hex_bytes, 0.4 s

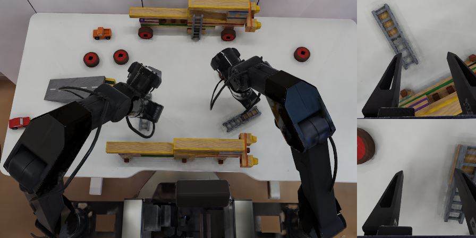R 204 889 378, 24 94 22, 60 4 -80, 60. L -76 821 310, 24 92 30, 89 -8 -46, 53. Camera 954, 0 95 32, 100 0 0

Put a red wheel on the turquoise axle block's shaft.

8636EB7D584F9A775D4767DA99B699624877B14710
